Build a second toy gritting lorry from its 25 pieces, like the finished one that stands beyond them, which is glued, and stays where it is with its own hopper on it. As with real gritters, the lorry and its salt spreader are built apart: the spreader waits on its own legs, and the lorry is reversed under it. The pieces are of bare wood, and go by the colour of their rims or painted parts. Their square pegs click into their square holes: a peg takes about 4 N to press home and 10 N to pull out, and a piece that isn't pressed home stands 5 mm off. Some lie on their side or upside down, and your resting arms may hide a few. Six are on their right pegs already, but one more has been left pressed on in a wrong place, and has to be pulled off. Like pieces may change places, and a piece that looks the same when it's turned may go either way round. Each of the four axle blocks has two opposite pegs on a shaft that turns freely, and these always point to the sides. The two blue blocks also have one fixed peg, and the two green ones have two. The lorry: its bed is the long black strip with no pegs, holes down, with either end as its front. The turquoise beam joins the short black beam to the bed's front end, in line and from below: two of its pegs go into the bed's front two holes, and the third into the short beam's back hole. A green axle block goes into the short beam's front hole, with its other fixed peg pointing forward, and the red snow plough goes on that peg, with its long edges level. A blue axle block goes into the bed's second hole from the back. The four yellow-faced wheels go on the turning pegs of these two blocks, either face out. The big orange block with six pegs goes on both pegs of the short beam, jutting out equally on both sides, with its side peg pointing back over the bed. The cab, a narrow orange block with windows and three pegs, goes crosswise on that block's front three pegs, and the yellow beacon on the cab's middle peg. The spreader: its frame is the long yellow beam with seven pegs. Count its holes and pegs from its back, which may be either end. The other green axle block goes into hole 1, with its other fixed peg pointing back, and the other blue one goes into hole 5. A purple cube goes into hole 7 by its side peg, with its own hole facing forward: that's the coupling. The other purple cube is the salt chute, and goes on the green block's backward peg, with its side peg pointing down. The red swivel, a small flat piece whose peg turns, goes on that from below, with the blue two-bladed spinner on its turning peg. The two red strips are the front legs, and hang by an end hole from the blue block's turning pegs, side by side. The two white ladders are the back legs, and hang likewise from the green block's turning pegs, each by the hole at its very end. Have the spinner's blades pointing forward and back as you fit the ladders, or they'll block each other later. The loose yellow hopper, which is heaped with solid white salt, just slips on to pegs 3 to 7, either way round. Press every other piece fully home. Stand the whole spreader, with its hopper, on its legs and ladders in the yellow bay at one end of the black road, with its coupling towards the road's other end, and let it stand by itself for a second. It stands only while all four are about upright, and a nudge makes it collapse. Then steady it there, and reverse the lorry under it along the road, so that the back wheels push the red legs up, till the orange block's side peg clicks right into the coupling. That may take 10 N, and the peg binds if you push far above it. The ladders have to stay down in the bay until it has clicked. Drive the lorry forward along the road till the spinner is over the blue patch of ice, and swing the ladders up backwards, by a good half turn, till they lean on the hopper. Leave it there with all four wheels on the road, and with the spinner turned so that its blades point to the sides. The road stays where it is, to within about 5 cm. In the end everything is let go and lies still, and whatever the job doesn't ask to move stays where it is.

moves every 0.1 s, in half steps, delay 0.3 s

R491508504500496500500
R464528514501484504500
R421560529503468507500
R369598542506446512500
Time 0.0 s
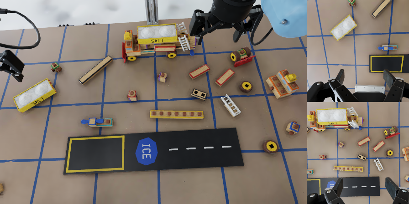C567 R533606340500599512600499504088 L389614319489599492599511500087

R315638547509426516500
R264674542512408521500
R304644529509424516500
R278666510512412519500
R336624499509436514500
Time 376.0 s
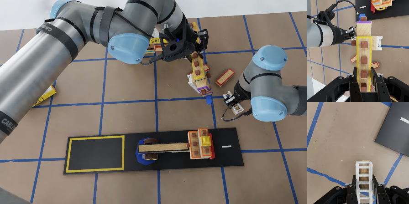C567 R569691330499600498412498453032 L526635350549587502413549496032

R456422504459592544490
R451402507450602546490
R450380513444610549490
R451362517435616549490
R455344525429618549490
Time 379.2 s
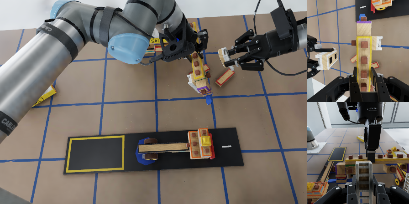C567 R545631344412547496496501600032 L526635350549587502413549496032

R498504500
hold
hold
hold
R496520483
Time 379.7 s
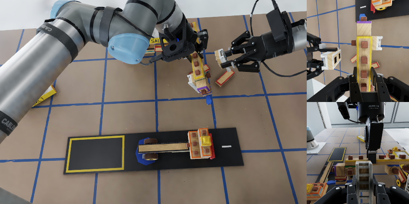C567 R543632343412547496496501600032 L526635350549587502413549496032

R486554447
R479570430
R482560436
R488542454
R494524474
R497510487
R499504494
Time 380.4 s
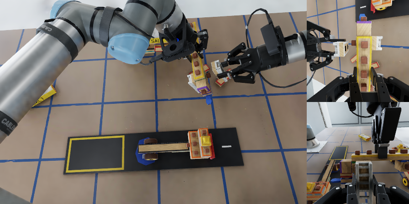C567 R541638338412547496496501600032 L526635350549587502413549496032

hold
hold
hold
R501496502
R501498502
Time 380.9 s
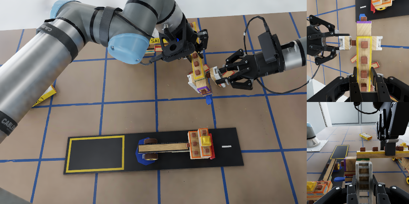C567 R540641334412547496496501600032 L526635350549587502413549496032

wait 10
R498500500500498502490
R498502500
R496502499
R494502501
R494502501
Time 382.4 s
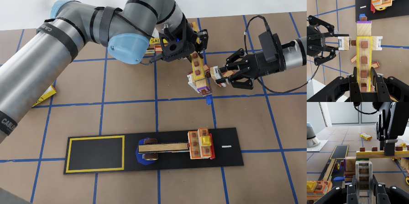C567 R540641334412547496496501600032 L526635350549587502413549496032

R492502500
R492502500
R492502500
R494502501
R494502501
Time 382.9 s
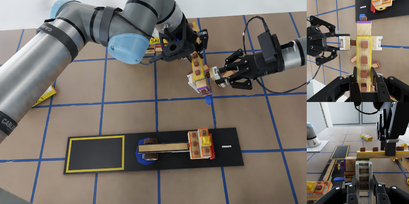C567 R540641334412547495495501600032 L526635350549587502413549496032

R494504501
R494504499
R494504499
R496502499
hold
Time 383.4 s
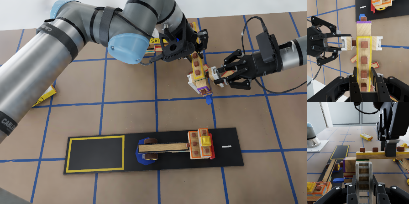C567 R539642334412547495495501600032 L526635350549587502413549496032

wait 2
R496502499
R496502499500498502490
R496502499
R496502499
R494502499
R494502501
R494502501
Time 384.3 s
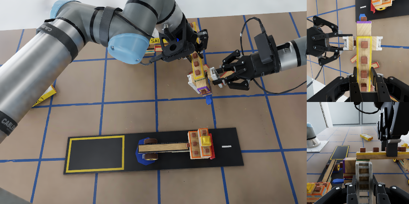C567 R538642334411546495495501600032 L525635350549587501413549496032

R494502501
R494502501
R494502501
R494504499
R494502499
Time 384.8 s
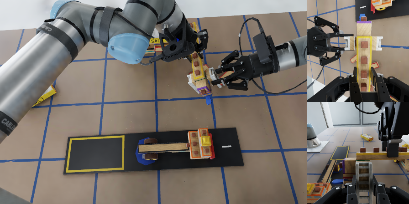C567 R537643334411546494494501600032 L525635350549587501413549496032

R496502499501500502490
R496502499
hold
hold
hold
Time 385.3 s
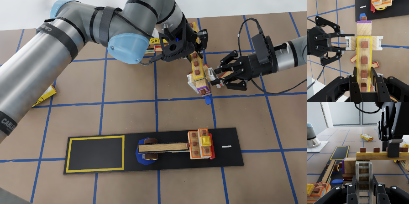C567 R536643334411546495494501600032 L525635350549587502413549496032

hold
hold
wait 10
R500500498500500500516
R500500498500500500516
R502498499500500500516
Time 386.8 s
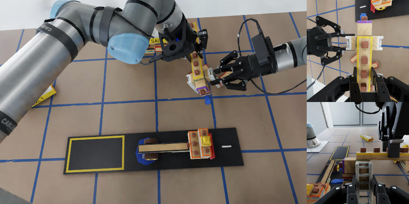C567 R536643334411545495494500600032 L525635350548587502413549496032

R506496499498500500516
R512492501500500500515
R518488502
R526482504
R530478503
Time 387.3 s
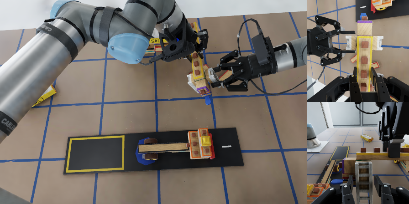C567 R536643334411545495494500600048 L526635350549587501413549496032

R534474504
R536472504
R536472504
R536472504
R532474503500500500506
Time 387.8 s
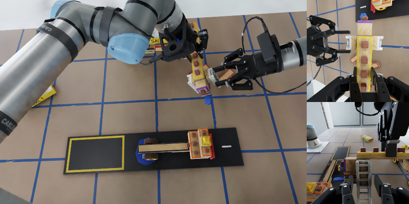C567 R539641334411545494494501600048 L526635350549587502413549496032

R530476503500500500506
R524480502500500498506
R518486502500500498506
R512490501
R508492502
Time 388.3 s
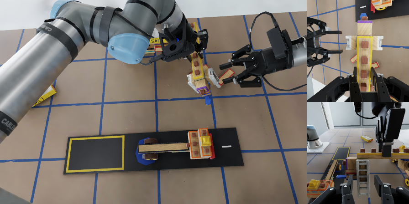C567 R544637335411545494494501600050 L525635350549587502413549496032

R506494501
R504494501
R502496500
hold
hold
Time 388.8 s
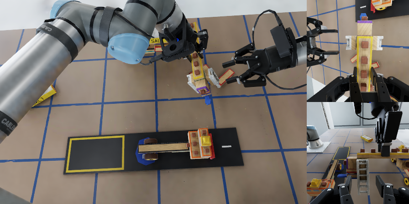C567 R546636335411545494494501600054 L525635350549587502413549496032

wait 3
R500508500500498498500
R502528499504490491500
R507560497509478479500
R512598501514466464500
R524634510522454450500
R537664525527444436500
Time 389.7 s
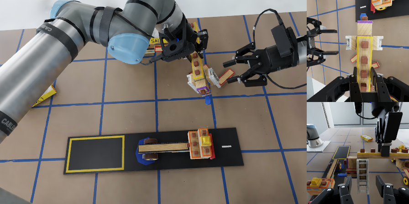C567 R546636335411546494494500600054 L526635350549587502413549496031

R551684545532438425500
R564690568538436416500
R575686593542438409500
R578670615544444408500
R576648631546450410500
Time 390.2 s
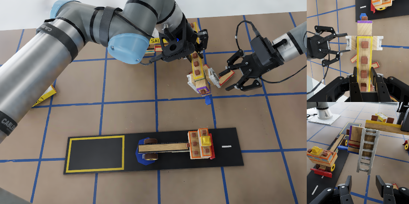C567 R550657337431570481468494594054 L526635350549587502413549496031

R569620635546458416500
R558592630542466426500
R544566613537476439500
R530544585529484455500
R518526555519490472500
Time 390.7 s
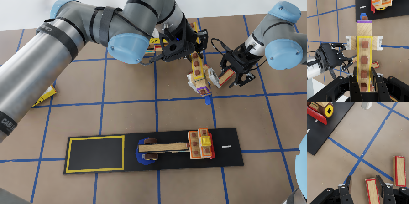C567 R562681353476596486439496579054 L525635350549587502413549496031

R509516531510494484500
R505510515504496493500
R501506506
R500504502
R500504502
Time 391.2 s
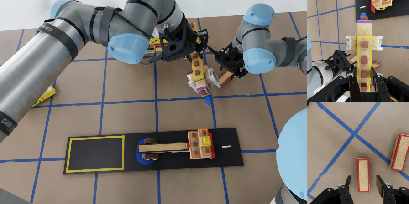C567 R566688365499600499432500573054 L525635350549587502413549496031

R500504500
hold
hold
hold
hold
hold
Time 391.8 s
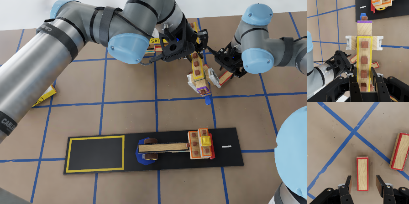C567 R566688366500600499431500573054 L525635350549587502413549496031

hold
R500502500
R500504500
R500512500
R500518500
R498524500
R498528500502502500500
R498528500
R498522500
R500520498
R500520498
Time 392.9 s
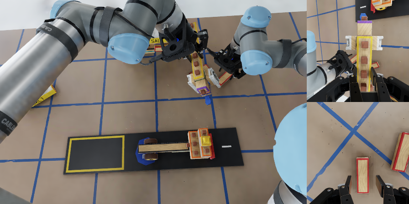C567 R566690366500600499431500573054 L525635350549587502413549496031

R500520498
R500520498
R500516500
R500516500
R500514500
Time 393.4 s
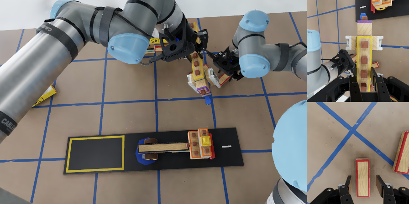C567 R566694366499600500432499573054 L525635350549587502413549496031

R500514498
R500512498
R500512498
R500512498
R500510500
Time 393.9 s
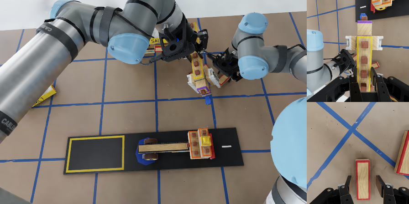C567 R566696366499600500432499573054 L525635350549587502413549496031

R500510500
R500510500
R500510500
R500510498
R500510498
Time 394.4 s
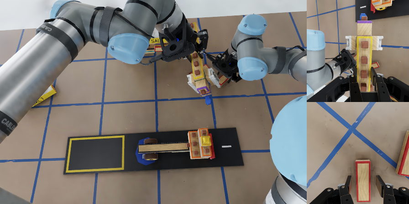C567 R566697366499600500432499573054 L525635350549587502413549496031

R500510498
R500510498
R500510500
R500508500500500500460
R500506500500500500460
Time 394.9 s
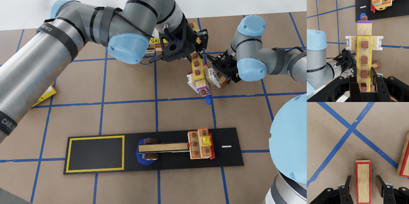C567 R566698366499600500432499573054 L525635350549587502413549496031

R500504500500500500460
hold
R500502498500500500460
R500502498500500500469
R500502498500500500469
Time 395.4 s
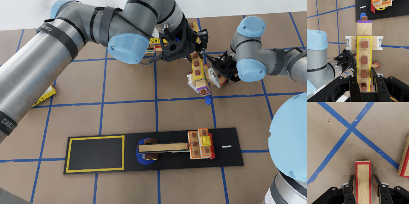C567 R566699366499600500432499573037 L525635350549587502413549496031

R500502498500500500469
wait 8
R500500498
R500498498
R500492498
R500486498
R500476498
R500468500
R500460502
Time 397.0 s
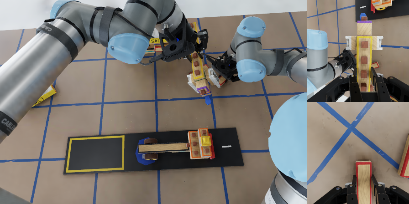C567 R566699366499600500432499573031 L525635350549587502413549496031

R501456504
R501458504
R501462502
R501468502
R501474502
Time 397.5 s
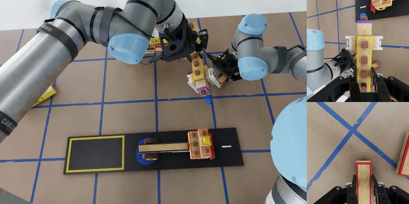C567 R566696365499600500432500573031 L525635350549587502413549496031

R500482502
R499486504
R499490504
R499490504
R500492502
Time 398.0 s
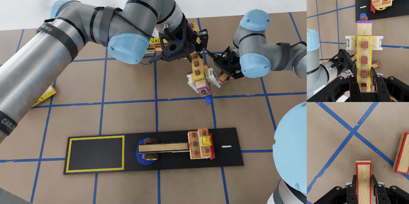C567 R566692365499600500432500573031 L525635350549587502413549496031

R500492502
R500494502
hold
hold
hold
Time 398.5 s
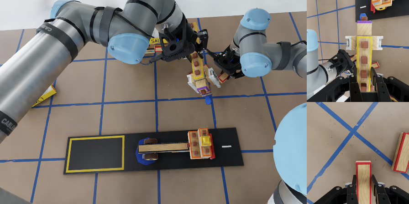C567 R566691365499600500432499573031 L525635350549587502413549496031

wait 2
R499502496498500501490
R495498487491504510490
R485490474484510523490
R477476460477516538490
R467454447469524552490
R456428441464532568490
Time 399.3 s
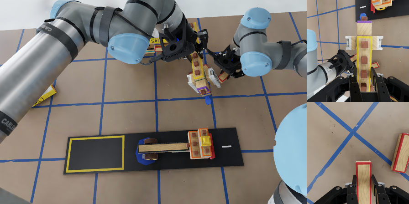C567 R566691365498600499432499574031 L525635350549587502413549496031

R448400439459542579490
R445368446457550587490
R447340461456558590490
R456318479458564591490
R467306499461566588490
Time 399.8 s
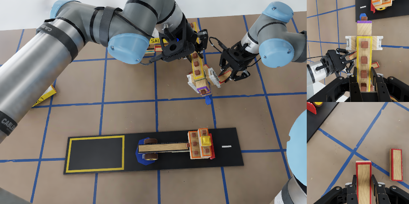C567 R561685358474596487441495581031 L525635350549587502413549496031

R480308516465566580490
R494320527469562571490
R503346533476554558490
R507384530482542543490
R509424523489528528490
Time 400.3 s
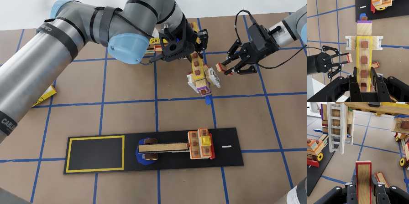C567 R553658354426566485476495597031 L525635350549587502413549496031

R507456514494516517490
R504478507496508507490
R503488503
R501494502
hold
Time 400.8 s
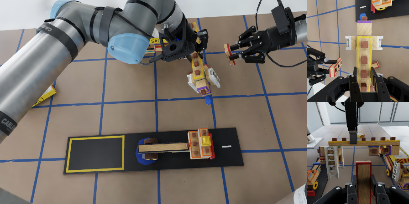C567 R554641357412547496496501600031 L525635350549587502413549496031

hold
hold
hold
hold
R471504518
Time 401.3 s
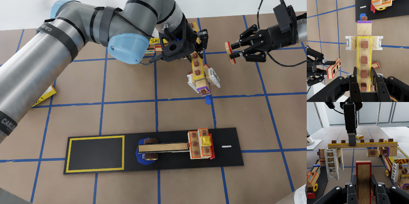C567 R554640358412546497497501600031 L525635350549587502413549496031

R413508550
R378510564501498502490
R390512557
R421508539
R454506522
R477504511
R488504506
R493504503
